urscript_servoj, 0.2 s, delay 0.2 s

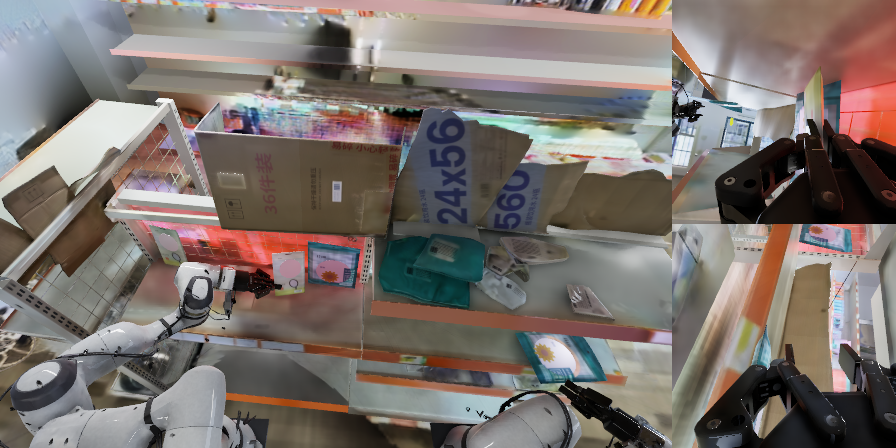R joints 25 -67 -122 -125 1 102 -46, 168 -668 92, 71 69 -16, 5 18 98, 48. L joints -84 -88 111 -134 31 140 73, 492 269 89, 13 -90 -41, 95 22 -20, 9. Camera -94 75 1138, 65 -1 -76, 2 -100 3
servoj([0.4355, -1.1651, -2.1351, -2.1784, 0.0111, 1.7838, -0.7995]) # right
rq_move(116) # right
servoj([-1.4687, -1.5291, 1.9449, -2.3460, 0.5378, 2.4392, 1.2824]) # left
rq_move(230) # left

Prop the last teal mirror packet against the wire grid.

servoj([0.4887, -1.2464, -2.2154, -2.0436, 0.0545, 1.8569, -0.6529]) # right
rq_move(113) # right
servoj([-1.4876, -1.5314, 1.9450, -2.2677, 0.4329, 2.3963, 1.4335]) # left
rq_move(255) # left
